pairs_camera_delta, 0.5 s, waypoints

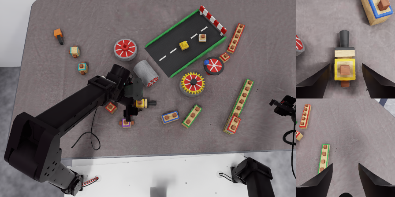R 453 19 596, 32 -37 87, 89 44 -14, 44. L -36 21 768, 51 26 82, 2 95 -31, 54. Camera 765, 0 -30 -95

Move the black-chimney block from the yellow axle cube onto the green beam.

R: position x=+0 y=+0 z=+0 rotation rx=+0.0 ry=+0.0 rz=+0.1 grip=+1 | L: position x=+2 y=+0 z=+6 rotation rx=+0.2 ry=-0.4 rz=-0.4 grip=-40
